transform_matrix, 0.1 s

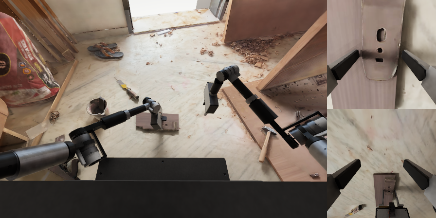R 599 -263 193, 0 0 -100, -100 6 0, 69. L 565 6 36, -1 -27 -96, -100 4 0, 69. Base. Camera 147 1 954, 51 -1 -86, 0 -100 1
right matrix: -0.056 -0.998 0.004 0.599 -0.998 0.056 -0.001 -0.263 0.001 -0.004 -1.000 0.193; gripper: 0.069
left matrix: -0.033 -0.999 -0.014 0.565 -0.962 0.036 -0.272 0.006 0.272 0.005 -0.962 0.036; gripper: 0.069
base: 0.000 0.000 0.000

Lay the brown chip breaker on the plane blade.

right matrix: -0.057 -0.998 0.003 0.599 -0.998 0.057 -0.002 -0.263 0.002 -0.003 -1.000 0.193; gripper: 0.067
left matrix: -0.033 -0.999 -0.014 0.565 -0.962 0.036 -0.271 0.006 0.272 0.005 -0.962 0.036; gripper: 0.074
